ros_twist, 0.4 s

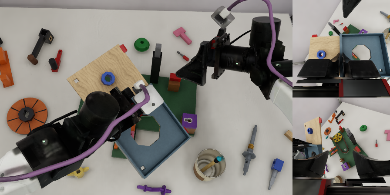R 397 -116 223, 40 84 -36, 70 -54 -47, 89. L 280 37 238, 71 -52 -47, -70 -61 -38, 8. Camera -12 22 863, 44 -4 -90, -1 -100 4

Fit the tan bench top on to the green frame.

right_twist: {linear: {x: 0.054, y: -0.056, z: -0.085}, angular: {x: -0.02, y: 0.09, z: -0.23}}
right_gripper: {position: 0.091}
left_twist: {linear: {x: 0.035, y: 0.000, z: -0.042}, angular: {x: -0.13, y: 0.16, z: 0.30}}
left_gripper: {position: 0.000}
